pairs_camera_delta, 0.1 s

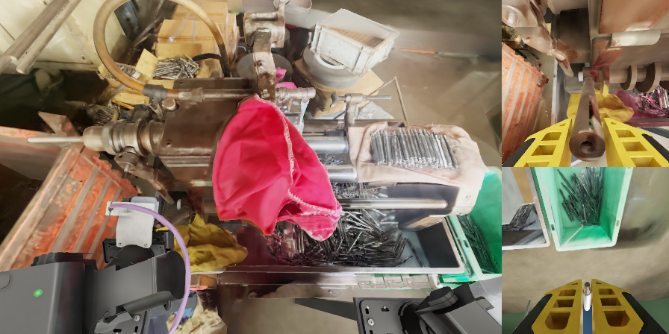R 720 66 494, 16 63 76, 99 -10 -13, 4. L -185 127 452, -1 -24 97, 100 4 2, 26. Camera 539, -1 -48 -88

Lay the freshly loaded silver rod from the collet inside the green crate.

R: position x=+46 y=+48 z=+66 rotation rx=-3.3 ry=-0.5 rz=-5.9 grip=-4 | L: rotation rx=+0.0 ry=+0.0 rz=-0.1 grip=-26
